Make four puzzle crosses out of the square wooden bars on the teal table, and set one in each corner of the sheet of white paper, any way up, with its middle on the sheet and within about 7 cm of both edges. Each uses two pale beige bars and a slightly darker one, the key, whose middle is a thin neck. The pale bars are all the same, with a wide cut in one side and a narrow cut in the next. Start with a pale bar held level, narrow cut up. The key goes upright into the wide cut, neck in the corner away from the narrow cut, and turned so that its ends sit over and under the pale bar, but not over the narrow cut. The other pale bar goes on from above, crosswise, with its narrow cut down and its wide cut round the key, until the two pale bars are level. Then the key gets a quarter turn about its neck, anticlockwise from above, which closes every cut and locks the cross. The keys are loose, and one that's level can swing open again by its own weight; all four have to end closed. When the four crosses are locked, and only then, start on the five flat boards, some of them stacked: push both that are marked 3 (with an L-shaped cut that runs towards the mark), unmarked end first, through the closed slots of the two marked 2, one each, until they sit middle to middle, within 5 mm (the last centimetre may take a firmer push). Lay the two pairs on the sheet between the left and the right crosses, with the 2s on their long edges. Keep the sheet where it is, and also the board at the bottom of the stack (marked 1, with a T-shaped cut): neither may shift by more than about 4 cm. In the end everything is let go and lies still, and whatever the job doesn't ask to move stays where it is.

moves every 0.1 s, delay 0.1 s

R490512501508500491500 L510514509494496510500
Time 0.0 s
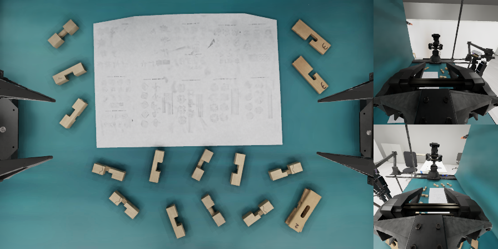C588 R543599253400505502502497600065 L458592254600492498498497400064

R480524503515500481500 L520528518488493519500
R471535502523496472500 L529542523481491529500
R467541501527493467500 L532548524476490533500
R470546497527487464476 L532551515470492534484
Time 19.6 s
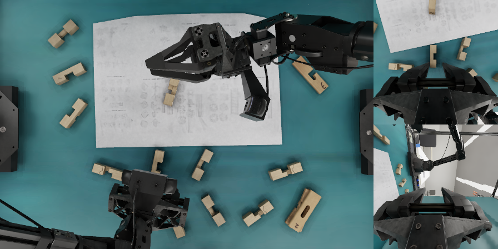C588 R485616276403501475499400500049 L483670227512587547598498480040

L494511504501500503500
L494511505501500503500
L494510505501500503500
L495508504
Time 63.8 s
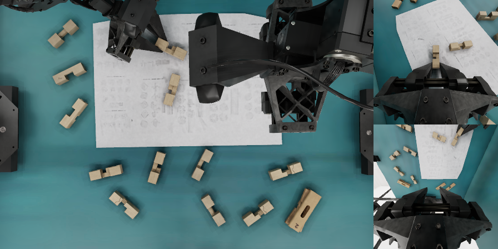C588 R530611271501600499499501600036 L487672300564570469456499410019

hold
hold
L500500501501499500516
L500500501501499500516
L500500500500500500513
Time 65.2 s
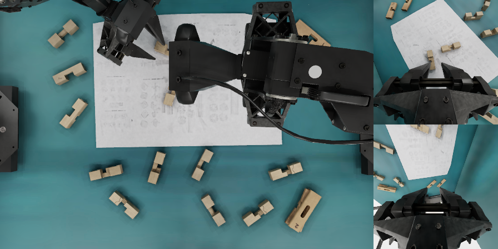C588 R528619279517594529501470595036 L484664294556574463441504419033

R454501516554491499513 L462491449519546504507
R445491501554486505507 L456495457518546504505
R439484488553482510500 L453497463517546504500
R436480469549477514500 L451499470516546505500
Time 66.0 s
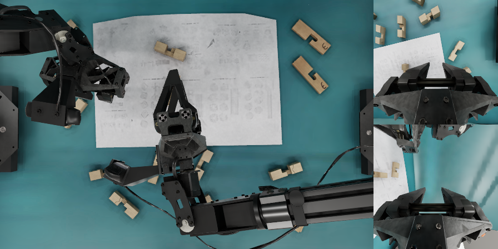C588 R491619271480508598493400507049 L450661269499594466406510531039

R489488485507494507500 L457498498511538507500
R496488494502498505500 L473499500507523504500
R497489496501499505500 L486500500503511503500
R498490496501499504500 L494501500501503501500
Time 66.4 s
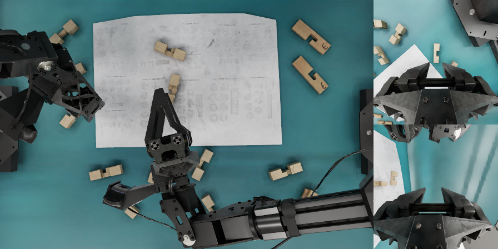C588 R489618268476502597495400501049 L441660268485596478420501560039

R498490497501499504500 L496501500
R500493498500499503500 L497501500
R500494498 L498501500
R500494498
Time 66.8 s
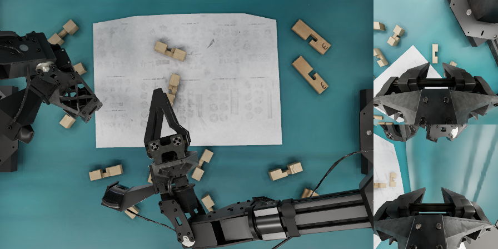C588 R489617268475501597497400500049 L440660268485596479421501561039

R500495499
R500496499
R500496499
R500497499
R500497499
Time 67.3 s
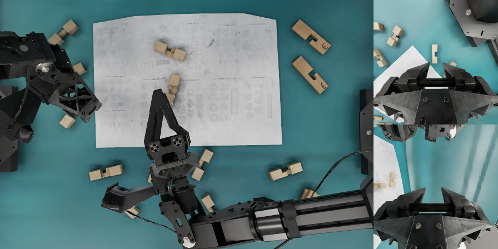C588 R488616268475501597498400500049 L440660268484596479421501561039

R500498500
hold
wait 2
L502510498
L502519496
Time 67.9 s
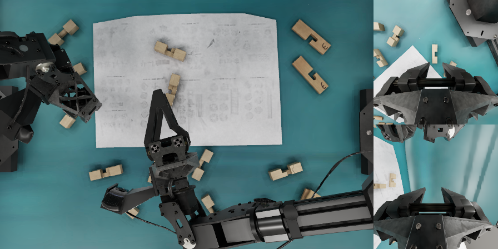C588 R488616267475501597499400501049 L440660268485597479421501561039

L501525496
L500526497
L499524498
L498521499
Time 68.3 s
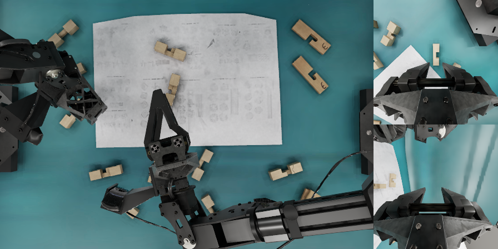C588 R488616267475501597499400501049 L441668268486597479421501561039

L498516499
L498513499
L498509499
L498506499
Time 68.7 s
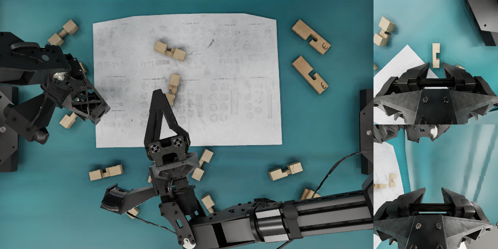C588 R488616267475501597499400501049 L441672268486597480421501561039

L497504498
L497503498
L497503499
L497503499
L498502499
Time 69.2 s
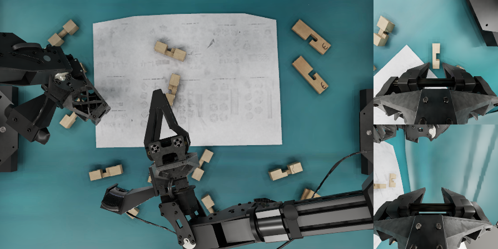C588 R488616267475501597499400501049 L441673268485597479421501561039

hold
hold
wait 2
L500500500500500501461
L500500500500499501461
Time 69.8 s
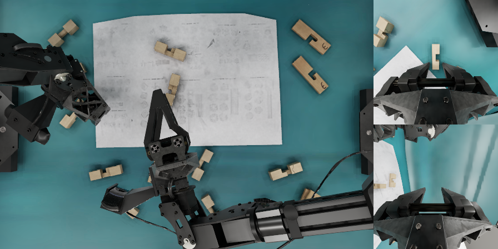C588 R488616267475501597499400501049 L440673267484596479421501561033

L500500500500500500474
L501500501501500500482
L501500501500500500482
L501500500500500500482
L506478502501496500490
L510456504501493499490
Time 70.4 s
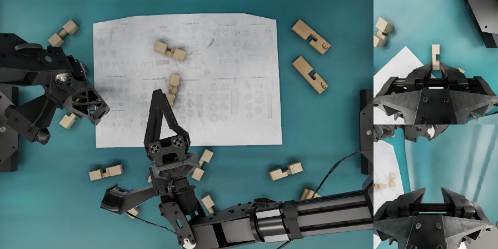C588 R488616267475501597499400501049 L440672267483596478420499560019

L527438513503477498490
L540433521505462497490
L546433527505452497490
L546435529504449496490
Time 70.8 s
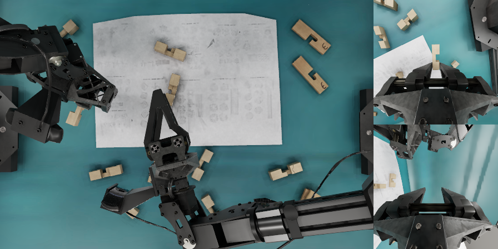C588 R488616267475501597499400501049 L449655271489597478405497532019

L543436529502448496490
L541435529501449495490
L537433526499450495490
L535432523498451495490
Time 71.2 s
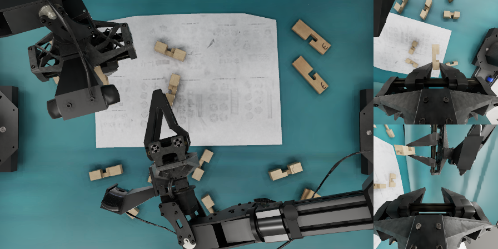C588 R488616267475501597499400501049 L465632280506597479408497460019

L532447511498464495490
L530462500499477495490
L520479497499490496490
L512488496500497497490
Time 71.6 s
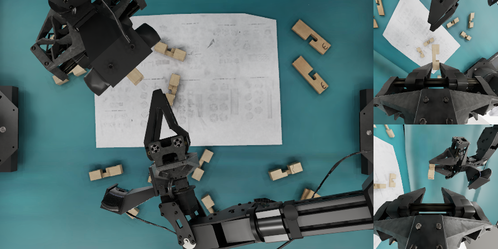C588 R488616267475501597499400501049 L473619282515597480427497431019

L507492500
L505493501
L504493501
L504493502
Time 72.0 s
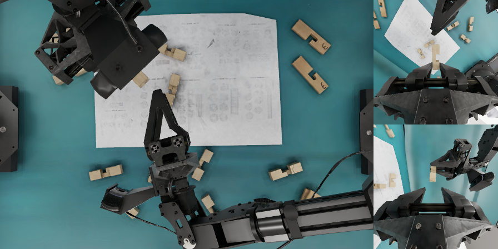C588 R488616267475501597499400501049 L474619281515597480428497431019

L503495501
L502496500
L502497500
L501498500
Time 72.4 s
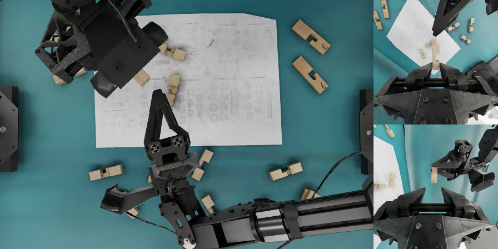C588 R488616267475501597499400501049 L474618282517597480428498431019

hold
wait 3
L502500498500501498490
L504501496501502496490
L506501492501502496490
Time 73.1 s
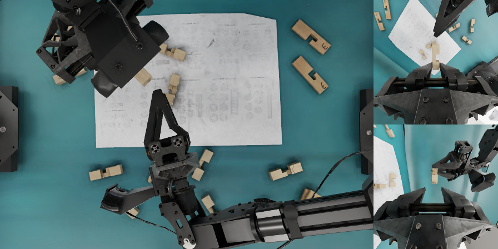C588 R488616267475501597499400501049 L476617281519596481428501431019

L507501489
L507501488
L507501489
L508501491
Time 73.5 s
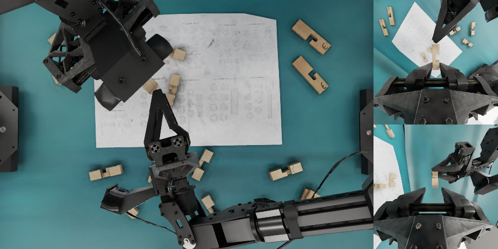C588 R488616267475501597499400501049 L478617277521596481427503432019

L509502492
L508503494
L506504496
L504503498
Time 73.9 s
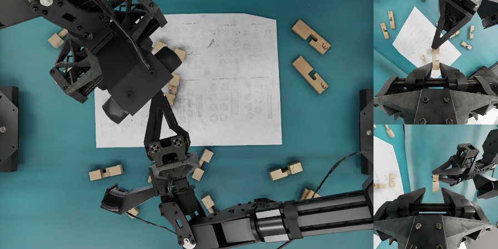C588 R488616267475501597499400501049 L480617275522596481427503432019

L503503500
R501501500500500500460 L501503500
R500501500500500500460 L501503501
R500501500500500500466 L501503501
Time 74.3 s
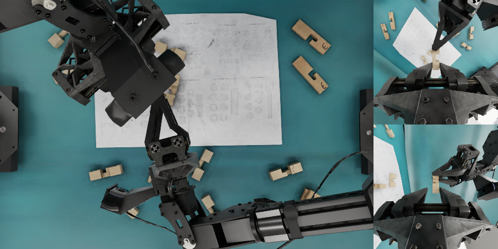C588 R488615267475501597499400501027 L481617274522596481427503432019

R500503501500501500482 L501503500
R500503501500501500482 L501503500
R500503501500500499483 L501502500
R500503501
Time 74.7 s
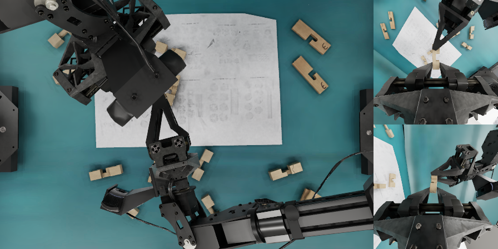C588 R489615267475501597499400501019 L481617275521596481427503432019

R499502501
R499502501
R499502500
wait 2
L500501500500499501517
L500501500500499501517
L500500500500500500515
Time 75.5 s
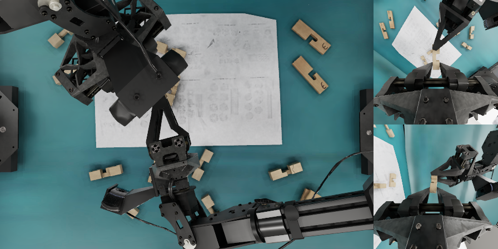C588 R488615267475501597499400501019 L481618275521596481427502431026

hold
L500498500
L500498500
hold
L487496514500494500500
L474494529500488501500
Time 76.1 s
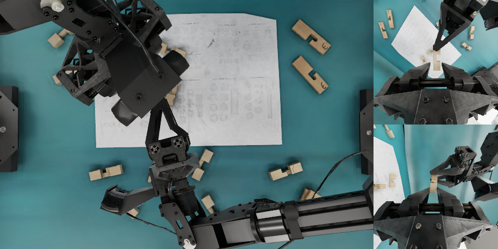C588 R488615267474501597499400501019 L481618275520596481428502431035

L459512545500471502500
L451532553500457504500
R512515514491508495490 L446549549500451504505
R523529528481515490490 L443555543500450503505
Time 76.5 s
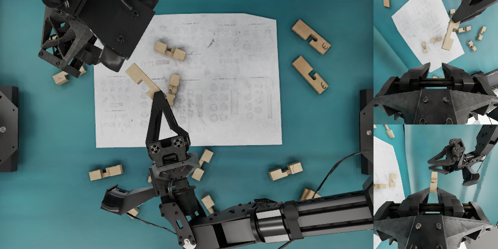C588 R489617268476504597497400504019 L467626292523597490464499407036

R536543537470522486490 L438557533500450502500
R545547539462525485490 L434556527501451501500
R547544525457525488490 L431555518501452500500
R546543512454524490490 L428555510501452500500
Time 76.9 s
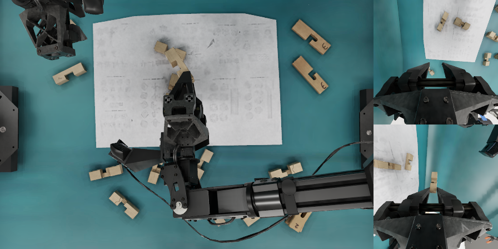C588 R502633278504539592486409539019 L449643302524597503518499402039

R541538493452522493490 L434549501501457499500
R536532482451521496490 L440544495501463499500
R526523470451520500490 L462528494500478500500
R519516463450519502490 L480514496500490501500
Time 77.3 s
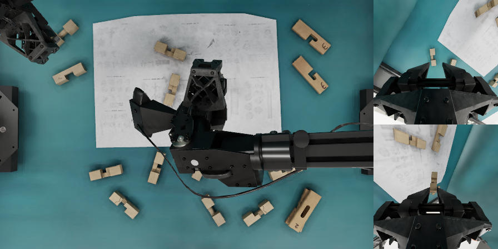C588 R516648276531580552496446584019 L429658304521597516564499423039

R508504457450518506490 L492506497
R500495454450518510490 L495505497
R489482455451518514490 L495505497
R481472457452519517490 L495505497
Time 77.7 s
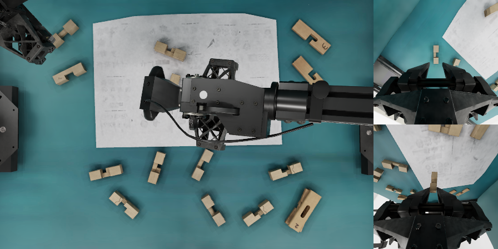C588 R520652262530595492519502598019 L427659304520597517568499426039

R472459464453520520490 L496504497
R466450470454521523490 L497502499
R460439484456523526490
R457431494458524528490
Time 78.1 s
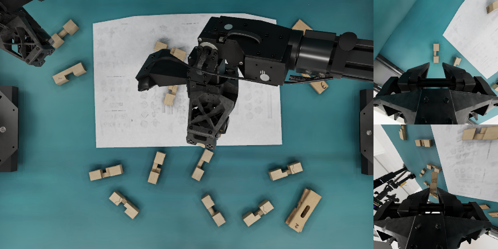C588 R509638250496575434535563569019 L426660303519597517568499426039

R456424511461526530490
R457419523463527531490
R462418537467528531490
R468420546470529530490
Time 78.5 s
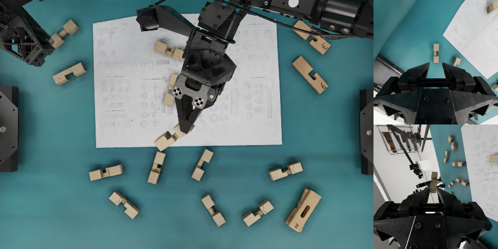C588 R497618255459539418526592530019 L426660304519597517568499426039

R478432545477524525490
R486445539483519521490
R493464522491511514490
R497477510496506508490
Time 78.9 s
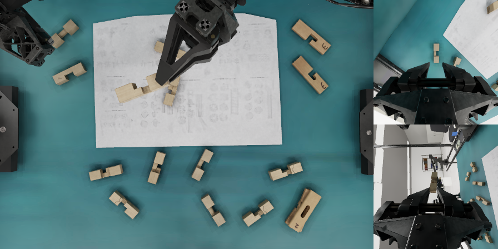C588 R490599271431503428505600500019 L426660304519597517568499426039

R499485503499503505490
R499487501500502505490
R500488501500501504490
R500488501500501504490
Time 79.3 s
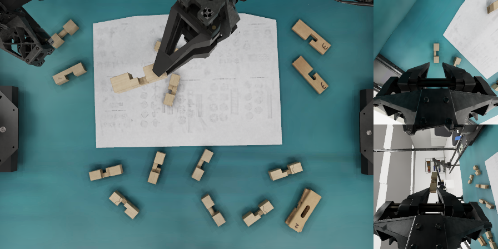C588 R489598271430502429504600499019 L426660304519597517568499426039

R500490500501501503490
R500493501
R500497501
R499498501
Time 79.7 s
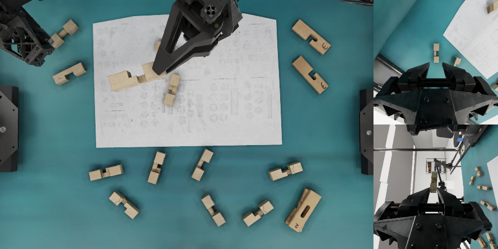C588 R489596271429500429501600499019 L426660304519597517568499426039

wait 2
L502510500
L505519502
L503524500
L502524499
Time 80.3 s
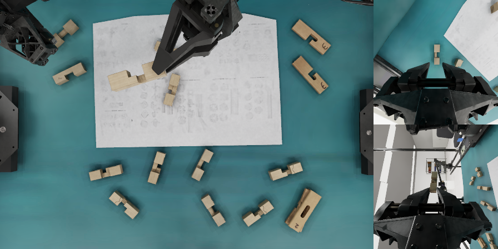C588 R489595271429500430501600499019 L426664305519597517568500427039

L501521498
L501520497
L501515497
L500511497
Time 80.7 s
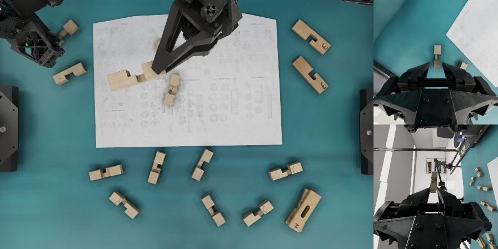C588 R489595271429500430501600500019 L426671305519597517569500428039

L501507497
L500505496
L500503496
L500502496
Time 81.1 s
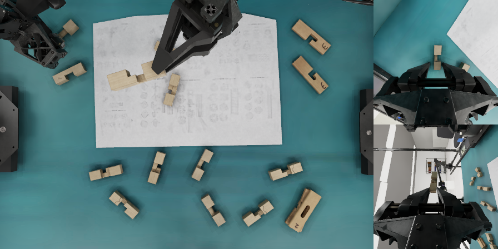C588 R489595271429500430501600500019 L426673305519597517569500428039

L501501497
L501501497
L500501497
L500501498
hold
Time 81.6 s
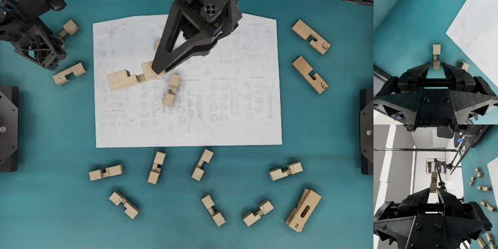C588 R489595271429500430501600500019 L426673304519597517568500427039

hold
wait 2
L500500500500499499461
L500500500500499499461
L499500500500500500475
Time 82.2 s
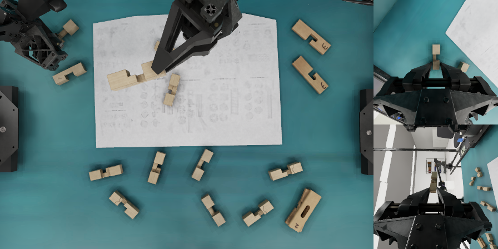C588 R489595271429500430501600500019 L427673304519597517568499427022

L499500500500500500482
L499500500500500500482
L499500500500500500482
L504481504503501498490
L510461509506502497490
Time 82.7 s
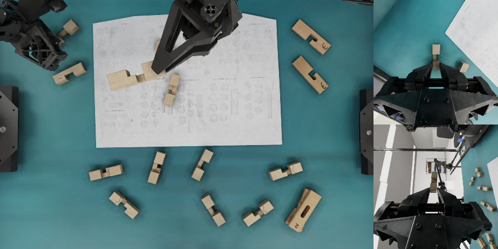C588 R489595271429500430501600500019 L427673304519597517568499427019

L534447525519505488490
L555443538531509480490
L570440535536512472490
L576436529537514468490
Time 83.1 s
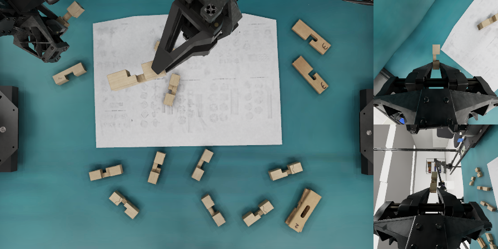C588 R489595271429500430501600500019 L437659311534587535563506423019

L575431514534515465490
L572428501531516464490
L565427483528519464490
L558427470525520464490
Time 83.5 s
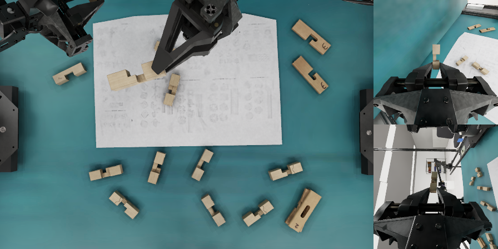C588 R489595271429500430501600500019 L462637314571548552553513416019

L548428457521521463490
L539429450518521463490
L528434441514521465490
L519439436512521466490
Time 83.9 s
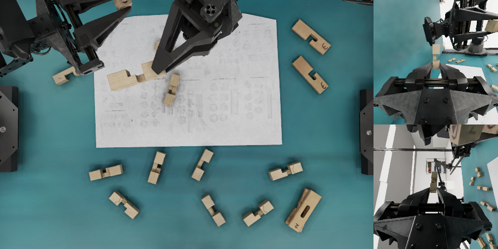C588 R489595271429500430501600500019 L478613300593500538538514408019

L512461446507515477490
L508480458503509487490
L505494478501503495490
L502498491
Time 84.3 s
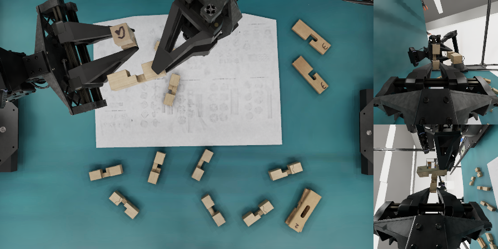C588 R489595271429500430501600500019 L482600282594474521525514404019

hold
hold
hold
hold
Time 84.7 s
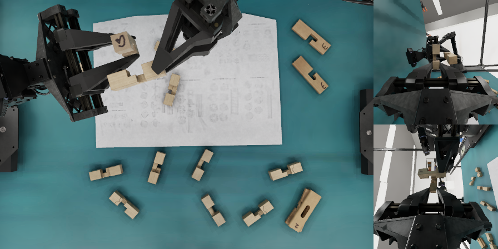C588 R489595271429500430501600500019 L482600281594473521525513404019

L501498500
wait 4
L500499496501499498490
L498497493503498497490
L500498490502499498490
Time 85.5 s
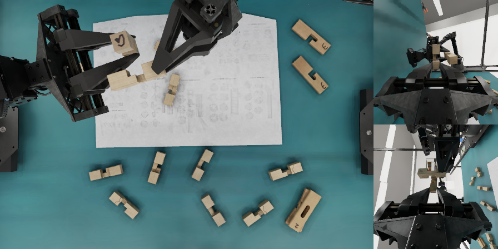C588 R489595271429500430501600500019 L482600280593471522527514405019

L501500490
L502501489
L502501488
L502501490
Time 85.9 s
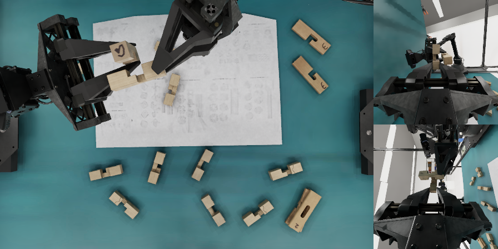C588 R489595271429500429501600499019 L483600278593470523528515405019

L501501491
L501502494
L500502496
L500502498
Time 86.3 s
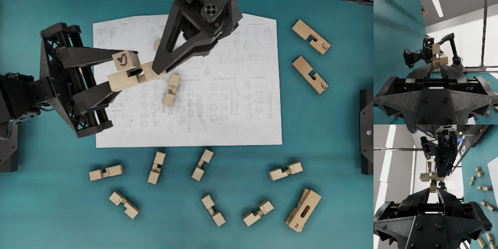C588 R489595271429500429501600499019 L483600275593470523528514405019

L500504498
L500506499
L500507499
L499507499
